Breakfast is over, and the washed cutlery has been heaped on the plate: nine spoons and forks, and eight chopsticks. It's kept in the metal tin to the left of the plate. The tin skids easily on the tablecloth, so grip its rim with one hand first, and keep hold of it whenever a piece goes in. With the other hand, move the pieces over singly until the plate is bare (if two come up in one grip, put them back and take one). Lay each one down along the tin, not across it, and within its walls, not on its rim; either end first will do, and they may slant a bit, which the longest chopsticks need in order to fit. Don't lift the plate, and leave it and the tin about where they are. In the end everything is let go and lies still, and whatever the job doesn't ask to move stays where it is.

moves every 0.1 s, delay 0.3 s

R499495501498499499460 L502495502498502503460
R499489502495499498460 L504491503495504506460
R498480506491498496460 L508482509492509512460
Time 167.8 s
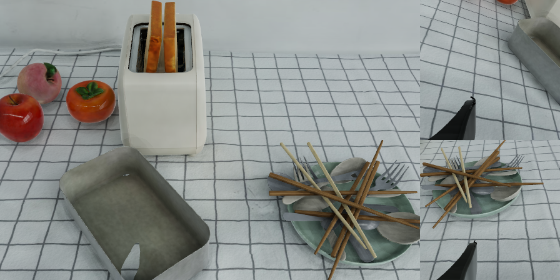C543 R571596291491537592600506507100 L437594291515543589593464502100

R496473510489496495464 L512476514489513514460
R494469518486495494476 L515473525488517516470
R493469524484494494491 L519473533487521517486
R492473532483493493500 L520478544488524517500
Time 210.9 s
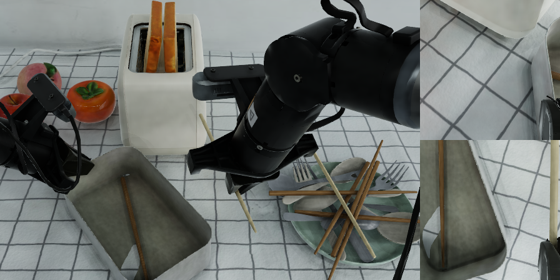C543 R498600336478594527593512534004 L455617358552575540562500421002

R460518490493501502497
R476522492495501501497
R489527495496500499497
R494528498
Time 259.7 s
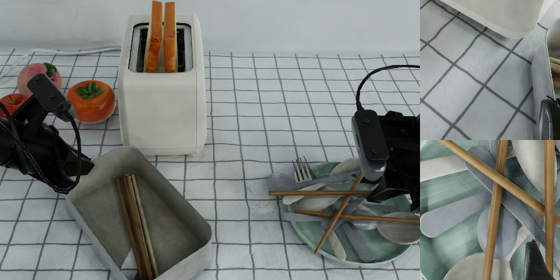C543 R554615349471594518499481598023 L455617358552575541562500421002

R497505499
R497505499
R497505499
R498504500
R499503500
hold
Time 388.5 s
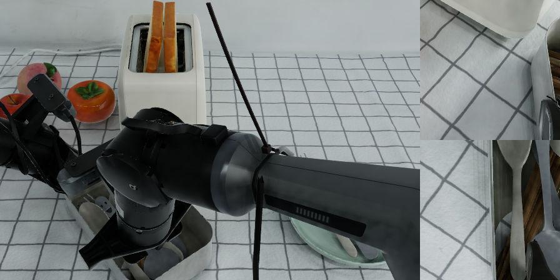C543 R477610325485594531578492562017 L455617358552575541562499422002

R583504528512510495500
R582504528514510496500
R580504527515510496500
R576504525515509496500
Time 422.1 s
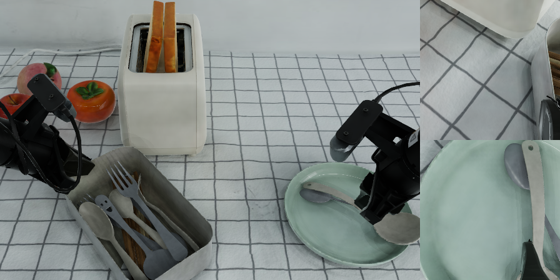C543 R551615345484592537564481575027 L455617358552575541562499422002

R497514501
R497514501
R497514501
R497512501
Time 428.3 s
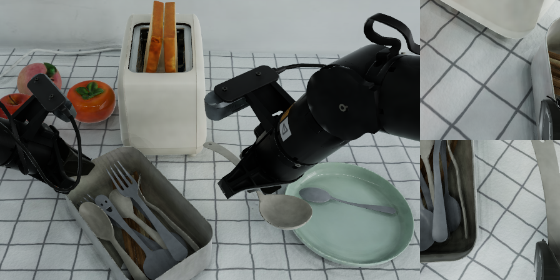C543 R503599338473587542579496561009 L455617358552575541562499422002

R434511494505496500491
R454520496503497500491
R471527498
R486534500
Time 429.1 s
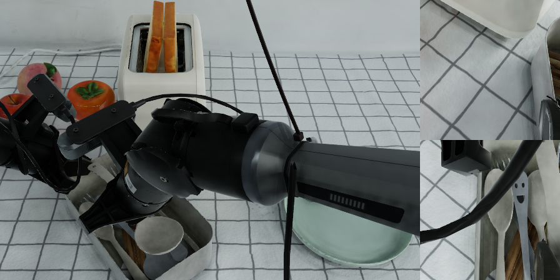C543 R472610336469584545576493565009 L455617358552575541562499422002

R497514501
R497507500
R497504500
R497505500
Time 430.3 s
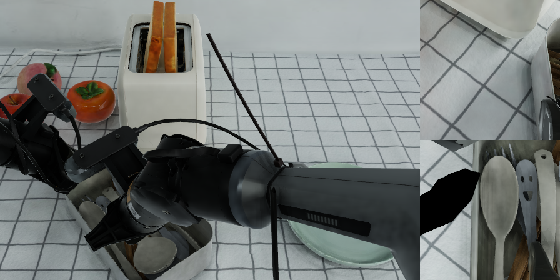C543 R471617337469583546576493564017 L455617358552575541562499422002

R497504498
R497504499
R498504499
R498504499
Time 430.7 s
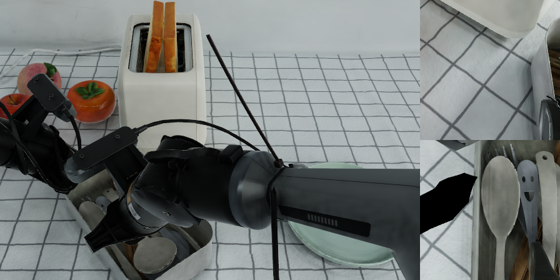C543 R471617337469583546576493565017 L455617358552575541562499422002

R498504499
R498504499
R498504499
R498504499
R498504499
R499504499
R499503499
R499502499
hold
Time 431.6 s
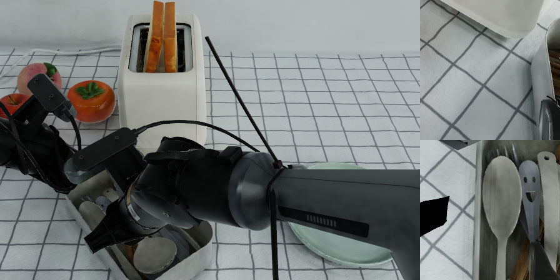C543 R471618337468583546575493565017 L455617358552575541562499422002

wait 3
R500487499
R500474499
R508459500500499498506
R517446502499498498506
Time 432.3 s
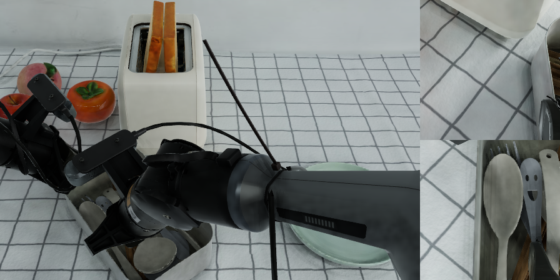C543 R471619337468583546575492566017 L455617358552575541562499422002

R542459506496494495500
R564478510494490492500
R580496513492488489500
R586507512491487488500
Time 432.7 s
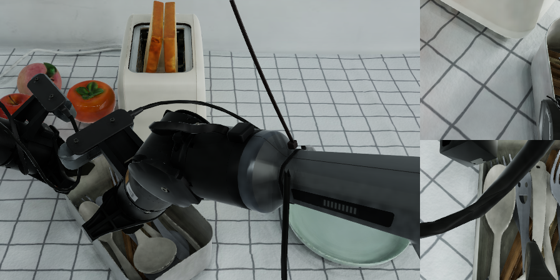C543 R474606336468584544571491569022 L455617358552575541562499422002

R585508510491487488500
R583507509492487490500
R582506508491486490500
R582507508490485489500
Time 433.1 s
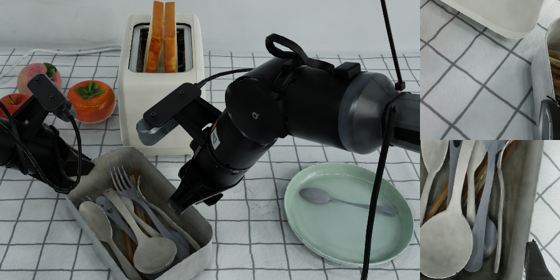C543 R501607342474591532560489579022 L455617358552575541562499422002

R582508507490484488500
R582508507489483488500
R577508507490484489500
R574510507490485489500
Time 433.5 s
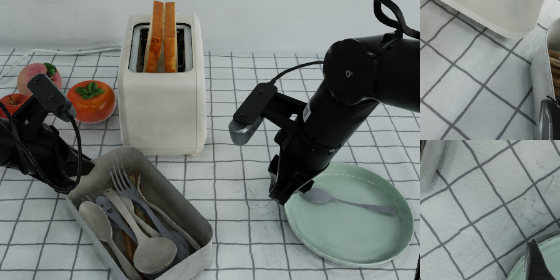C543 R528610346481596520546491588022 L455617358552575541562499422002

R559508504491488491500
R547506502493491493500
R527503499495495496500
R513501498497497498500
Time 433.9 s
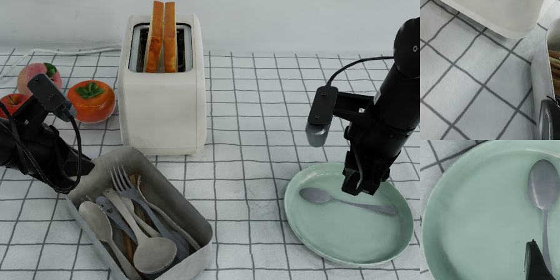C543 R551612350489599509530495595022 L455617358552575541562499422002

R505499498
R503499497
R503499497
R503499497
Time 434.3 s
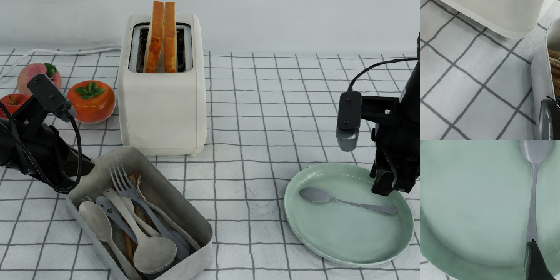C543 R557613351491599506525496597022 L455617358552575541562499422002

R503499497
R503499497
R503499497
R503499497
R503499497
R502500498
hold
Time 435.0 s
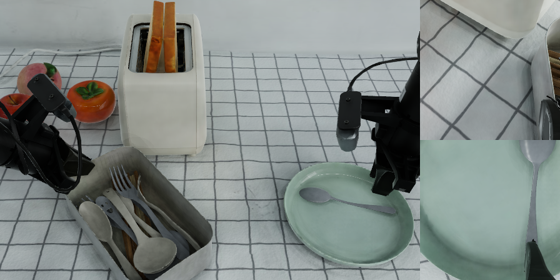C543 R557613351491599506525497597022 L455617358552575541562499422002

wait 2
R501510500
R501518500
R500521501
R500522501
R499519502
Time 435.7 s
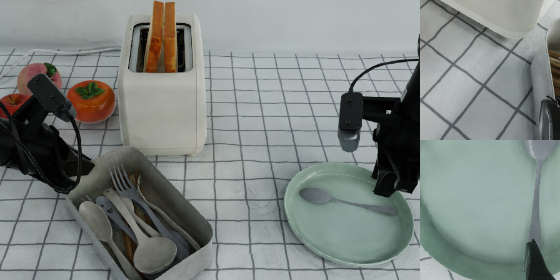C543 R557615350492600503525499597022 L455617358552575541562499422002

R499516502
R499512502
R498510501
R498510501
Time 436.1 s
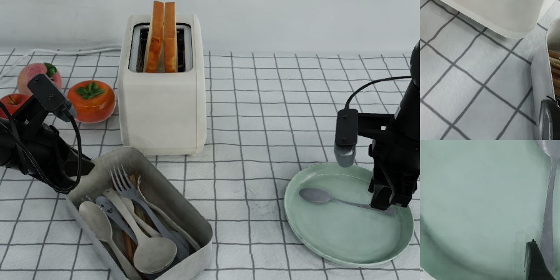C543 R557621349492600503525499597022 L455617358552575541562499422002

R498511501
R498512501
R498509501
R498506501
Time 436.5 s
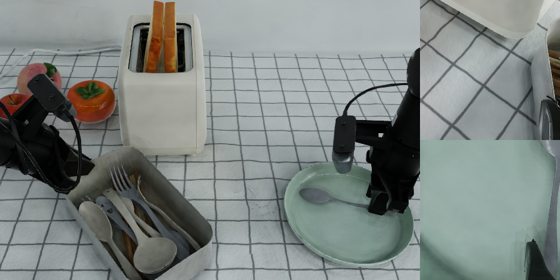C543 R557623350492600503525499597022 L455617358552575541562499422002

R497503500
R497502500
R498503500
R498502500
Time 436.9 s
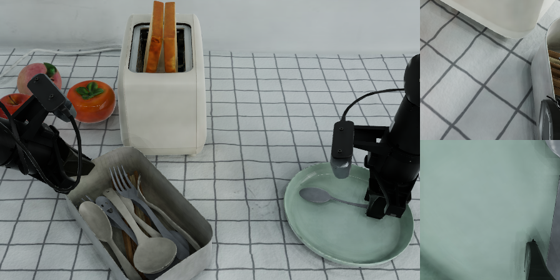C543 R557625350492600503525499597022 L455617358552575541562499422002

R497502501
R497502501
R497502500
R497502501
R498502501
R498502501
R497502501
R497502501
R498502501
R497501501
R497502501
R497502500
R498502501
R498502501
R497501501
R497502501
R497502501
R497502501
R497501501
R497501501
R498501500
R498502500
R499502500500501500477
R499501500500501500477
R498501500500501500491
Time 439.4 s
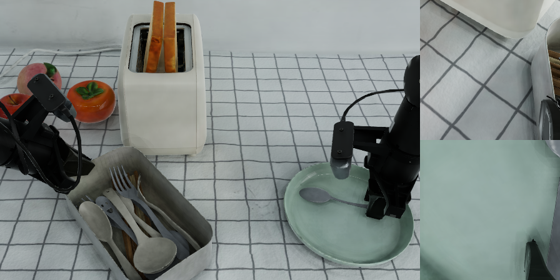C543 R557626350492600503525499597022 L455617358552575541562499422002

R498501500500500500491
R499501500500500500491
R500491500
R500481500
R499466499502503501491
R498452496502505502491
R497450493506519507491
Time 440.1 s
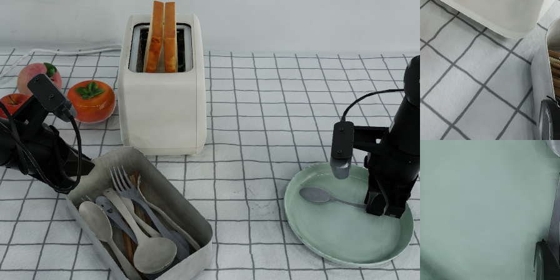C543 R557625350492600503525499597009 L455617358552575541562499422002

R496455491509532512491
R496462488511542517491
R495466489513545519491
R495467491514544518491
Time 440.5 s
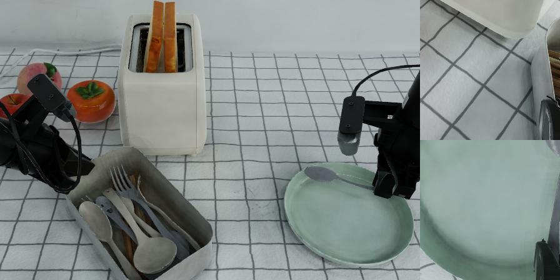C543 R557611347489599508539496592009 L455617358552575541562499422002

R495467492513542517491
R496477496509529512491
R497486500506516507491
R497493502504506503491
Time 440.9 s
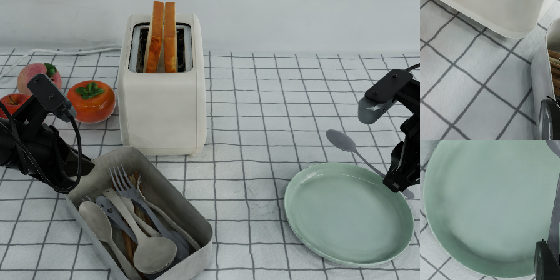C543 R556602343482594528577496563009 L455617358552575541562499422002

R497495502503502502491
R497495502502501502491
R497494502502501502491
R497494502502501502491
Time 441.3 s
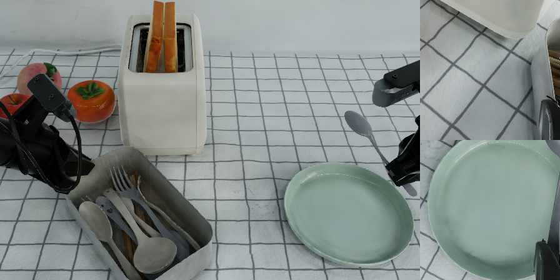C543 R557599342482592533585498552009 L455617358552575541562499422002

R497494502
R497494502
R497494502
R497495502
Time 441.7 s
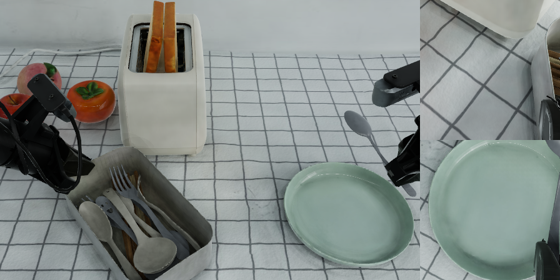C543 R556599342481592533585499552009 L455617358552575541562499422002

R498495502
R499496502
R499496502
R499496502
R500496502
R500497502
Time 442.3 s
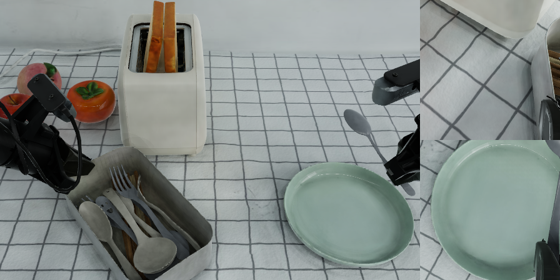C543 R556599342480592534586499552009 L455617358552575541562499422002

R499497502
R499497502
R499496502
R499497502
R499497502
R500497502
R500496502
R500496502
R486497499502499499491
R472499496501498499491
R450500491500496498491
R436502488499495498491
R426503486498494497491
R422506485497494496491
R420508483496494496491
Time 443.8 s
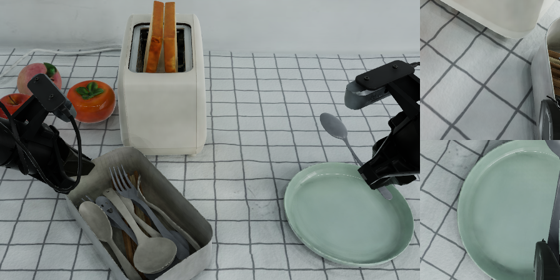C543 R542599339480592532583499556009 L455617358552575541562499422002

R421509482496495496491
R421510481496495496491
R422511481496495496491
R423511481496495495491
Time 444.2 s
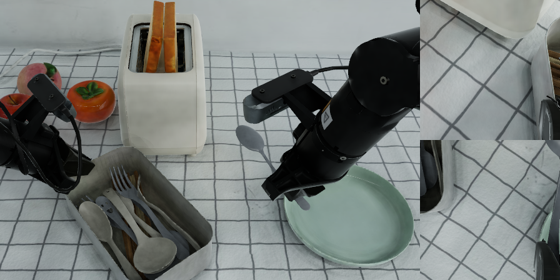C543 R515600334480594528578498563009 L455617358552575541562499422002

R424511482497495495491
R438515484497496495491
R452520487497496495491
R474528493496498494491
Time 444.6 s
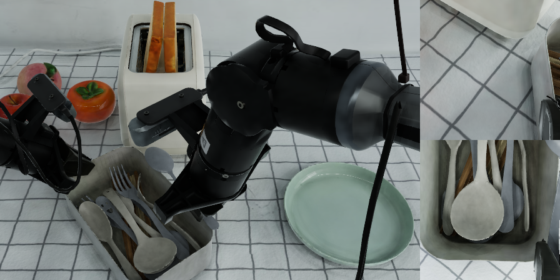C543 R487603329481595523573498568009 L455617358552575541562499422002

R489535497496500494491
R499536500496501494491
R501535501497501495491
R501522502498501497491
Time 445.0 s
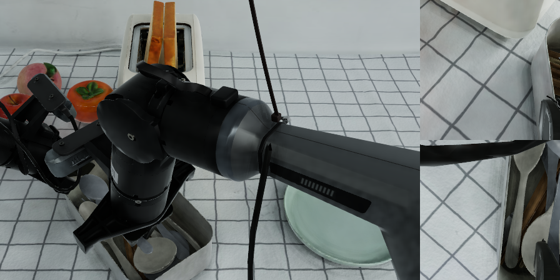C543 R474611325485597519570497571009 L455617358552575541562499422002

R501511503
R499503504
R499500503
R499500503
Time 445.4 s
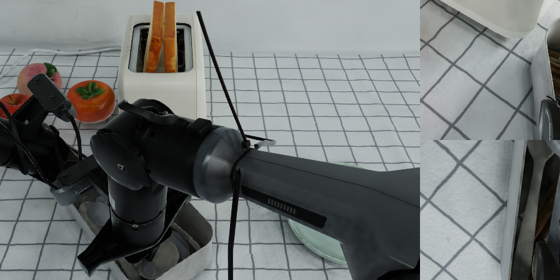C543 R475620324490598515570497571009 L455617358552575541562499422002

R500501503
R500501503501501500514
R500502503501501500509
R500502502501501500506
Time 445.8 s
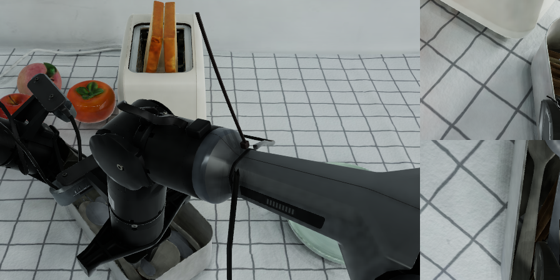C543 R475619324489598515570497571009 L455617358552575541562499422002

R500502502
R501502503
R501502503
R501502503
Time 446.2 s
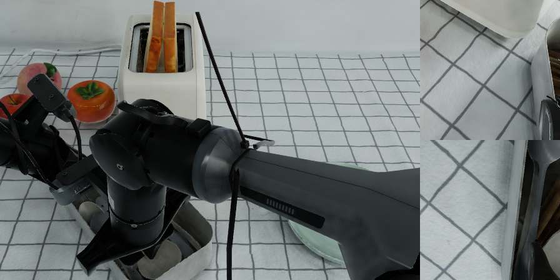C543 R475619324489598515570497571018 L455617358552575541562499422002

R501502502
R501502502
R501502502
R501502503
R501502503
R501502502
R501502502
R501502502
R501502502
R501502502
R501502501
R501502501
R501502501
R501502501
R501502501
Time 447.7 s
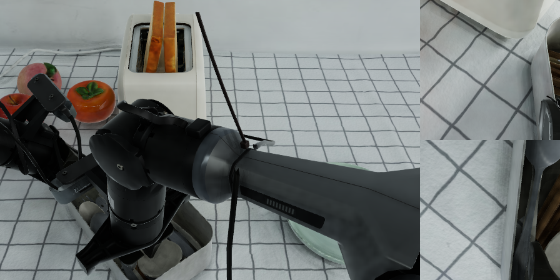C543 R474619325489598516571496571018 L455617358552575541562499422002

R501502501
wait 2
R501490500501500502500
R501480500503500504500
R502463501505500507500
R502447502508500510500
R513441505511504512500
R524441507513508514500
R535447510514512513500
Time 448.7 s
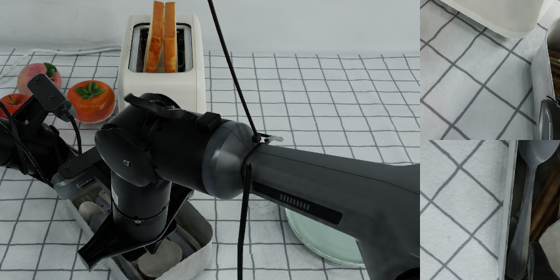C543 R475612324484597520571497571018 L455617358552575541562499422002

R539452513514513513500
R534461511512511511500
R527469509510509509500
R515481505506505505500
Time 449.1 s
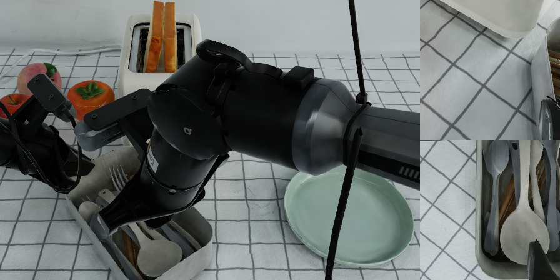C543 R485595326475590535578497563018 L455617358552575541562499422002

R506489503503503503500
R502493502
R501495501
R501495501
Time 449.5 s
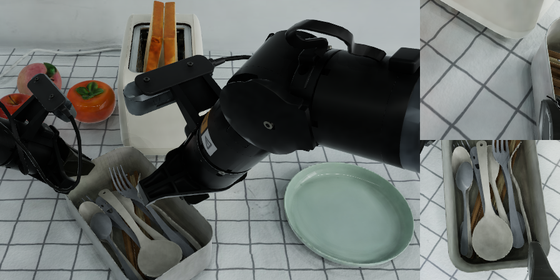C543 R491589328472585544583498556018 L455617358552575541562499422002

R501494501
R501494501
R501494501
R501494501
R501494501
R501494501
R500495501
R500497501
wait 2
